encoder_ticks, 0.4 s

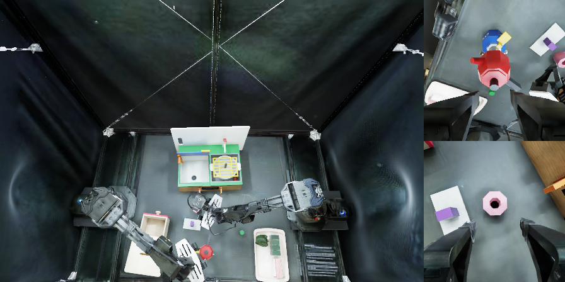R joints 8 21 14 -41 31 66, -13 43 59, 24 50 -83, 91 -41 1, 53. L joints -35 17 -13 19 78 111, -209 37 208, 18 -29 -94, 86 50 0, 38. Camera -219 17 1239, 44 -1 -90, 1 -100 2
2143,2285,2210,1580,2399,2795,53,1654,2239,1895,2261,2940,3315,38

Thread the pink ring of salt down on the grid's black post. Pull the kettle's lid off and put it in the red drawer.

2141,2298,2198,1571,2391,2801,54,1661,2242,1897,2260,2931,3309,37
